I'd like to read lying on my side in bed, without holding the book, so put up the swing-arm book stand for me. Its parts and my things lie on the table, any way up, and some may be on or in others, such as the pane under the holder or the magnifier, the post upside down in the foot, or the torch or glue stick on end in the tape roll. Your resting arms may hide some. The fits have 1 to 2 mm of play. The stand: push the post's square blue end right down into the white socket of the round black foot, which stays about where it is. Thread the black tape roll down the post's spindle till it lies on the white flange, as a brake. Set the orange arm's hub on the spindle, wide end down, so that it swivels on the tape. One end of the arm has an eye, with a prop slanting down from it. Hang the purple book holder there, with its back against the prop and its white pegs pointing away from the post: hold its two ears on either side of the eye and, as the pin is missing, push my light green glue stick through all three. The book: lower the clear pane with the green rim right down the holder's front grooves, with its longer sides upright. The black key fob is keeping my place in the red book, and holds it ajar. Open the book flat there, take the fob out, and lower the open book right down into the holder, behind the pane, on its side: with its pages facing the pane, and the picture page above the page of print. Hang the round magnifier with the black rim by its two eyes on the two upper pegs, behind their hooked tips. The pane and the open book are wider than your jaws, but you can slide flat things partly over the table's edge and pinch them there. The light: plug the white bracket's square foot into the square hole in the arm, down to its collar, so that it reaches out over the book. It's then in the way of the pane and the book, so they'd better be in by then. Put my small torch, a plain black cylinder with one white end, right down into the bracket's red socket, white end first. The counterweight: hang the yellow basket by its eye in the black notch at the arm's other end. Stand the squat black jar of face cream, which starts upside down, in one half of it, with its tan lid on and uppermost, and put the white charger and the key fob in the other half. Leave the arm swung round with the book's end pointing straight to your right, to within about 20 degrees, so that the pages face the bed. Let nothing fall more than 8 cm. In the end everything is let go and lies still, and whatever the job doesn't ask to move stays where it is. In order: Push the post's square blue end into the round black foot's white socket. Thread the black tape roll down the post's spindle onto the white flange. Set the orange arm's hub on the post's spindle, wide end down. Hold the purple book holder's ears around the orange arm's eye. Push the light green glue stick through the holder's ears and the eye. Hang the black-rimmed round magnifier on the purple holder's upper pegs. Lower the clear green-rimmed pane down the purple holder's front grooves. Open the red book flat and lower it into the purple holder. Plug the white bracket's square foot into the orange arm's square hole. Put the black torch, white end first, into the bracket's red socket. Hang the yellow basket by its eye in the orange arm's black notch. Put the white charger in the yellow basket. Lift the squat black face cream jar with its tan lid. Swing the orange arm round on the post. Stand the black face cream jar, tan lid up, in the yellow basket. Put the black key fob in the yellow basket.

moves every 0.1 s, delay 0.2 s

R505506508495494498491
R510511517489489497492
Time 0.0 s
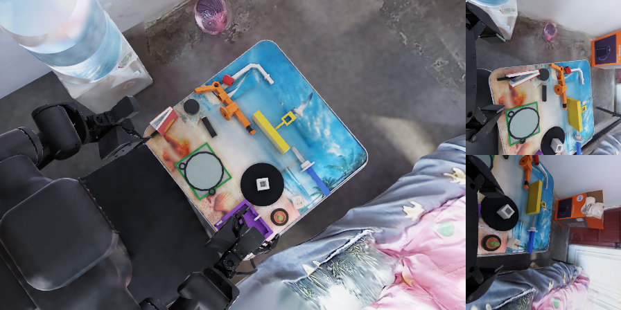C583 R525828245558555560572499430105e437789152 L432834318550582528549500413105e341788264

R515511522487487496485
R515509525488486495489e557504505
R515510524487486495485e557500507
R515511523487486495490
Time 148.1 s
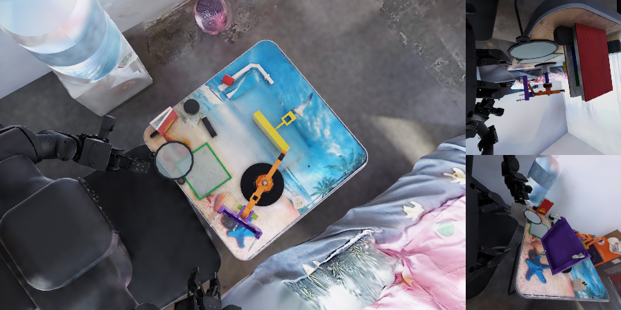C583 R478837206495550587572562469059e498737131 L430860284597499475495401487034e337786287

L497512501496494501500
L497510502496495501500
L499509502496495500500
L499508501497496500500
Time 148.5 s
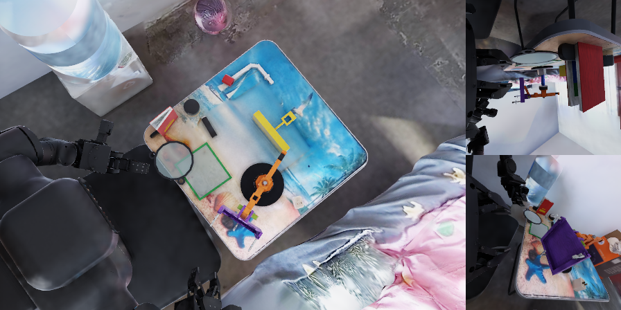C583 R478837206495550587572562469059e498737131 L429864284598498482497400492034e339788284

L499507500498497501500
L500506501499497501500
L500506501499497500500
L500506501498497500500
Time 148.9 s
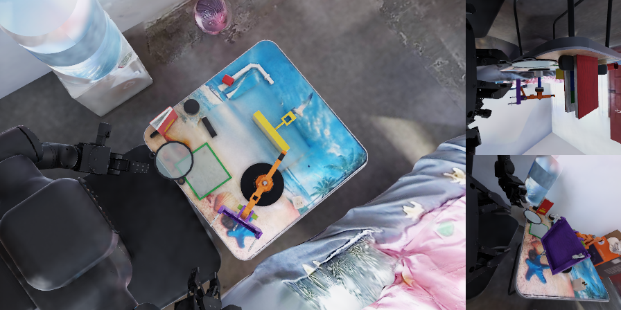C583 R478837206495550587572562469059e498737131 L429866285599499486498400495034e340789282

L500505501498497501500
L500505500
L499505500499498500500
L499505500499497500500
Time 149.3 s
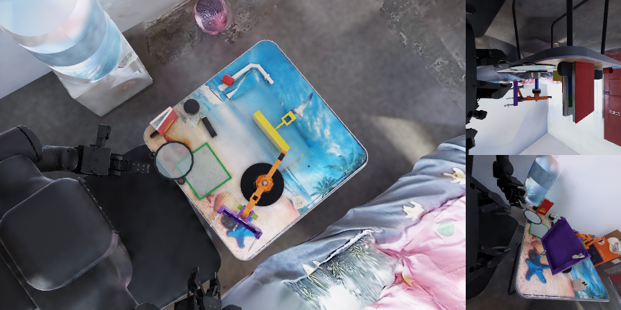C583 R478837206495550587572562469059e498737131 L429868285600499490499400497034e342790280

L500505500499497501500
L500505500499497501500
L500505500
L500505500498498500500
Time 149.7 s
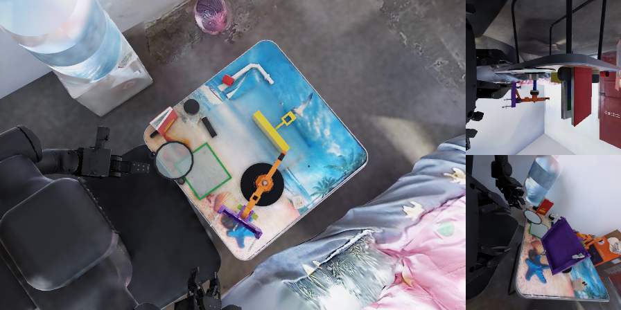C583 R478837206495550587572562469059e498737131 L429871285600500494500400498034e344791279

L500505501498497500500
L500504500
hold
hold
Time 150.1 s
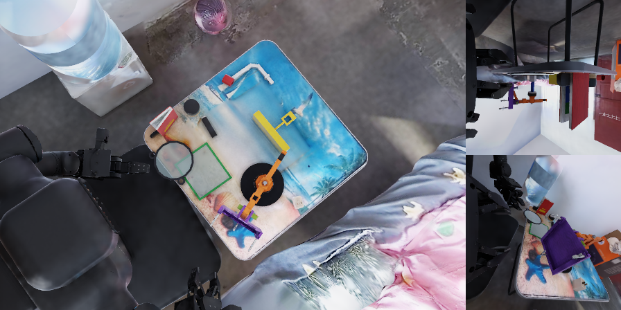C583 R478837206495550587572562469059e498737131 L428872285600500497500400500034e345792278

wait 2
L506500499500500500490
L512501499500500500490
L515501499500500500493
L510500498
